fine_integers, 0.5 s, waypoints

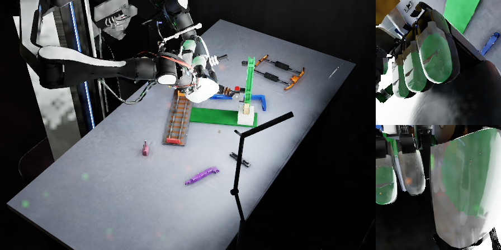R 423 91 221, -4 98 17, -40 -18 90, 22, tips 34 95 72, 35 48 77, 22 75 8, 38 73 -4, 53 71 -16. L 378 64 195, 66 -74 12, 41 23 -88, 12, tips 28 -91 77, 26 -52 78, 19 -74 16, 36 -73 4, 52 -73 -7. Camera 999 -866 1044, -40 59 -70, 83 56 0
42335,9135,22148,-4265,18033,21688,2151,3392,9511,7185,3479,4837,7665,2174,7505,827,3809,7264,-436,5334,7077,-1611,37846,6410,19547,-2059,16490,-15371,1152,2763,-9112,7659,2615,-5211,7848,1908,-7376,1603,3553,-7334,425,5177,-7321,-742

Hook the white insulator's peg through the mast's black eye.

42782,8387,22389,-4324,17962,21853,293,3398,9541,7187,3479,4830,7667,2177,7505,830,3809,7264,-436,5333,7077,-1612,37887,6364,19590,-1976,16434,-15440,0,2772,-9166,7668,2614,-5228,7841,1908,-7376,1602,3552,-7334,424,5177,-7321,-742
